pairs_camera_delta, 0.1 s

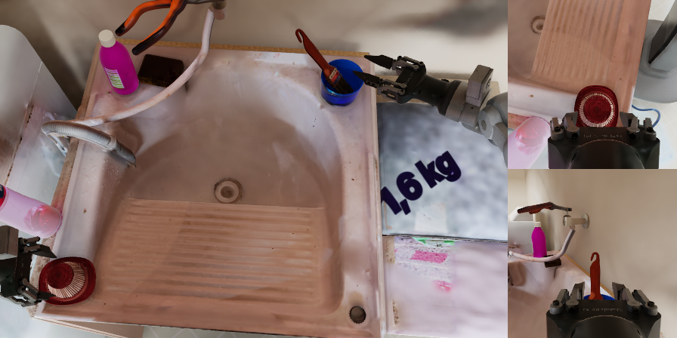R 225 -213 944, -80 -43 43, 57 -76 31, 43. L -362 192 828, 20 35 91, 15 91 -38, 68. Camera 910, 0 -40 -92

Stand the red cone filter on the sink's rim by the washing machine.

R: position x=+0 y=+0 z=+0 rotation rx=+0.0 ry=-0.1 rz=-0.1 grip=+1 | L: position x=-13 y=-15 z=-36 rotation rx=+0.4 ry=+0.3 rz=-0.1 grip=+1
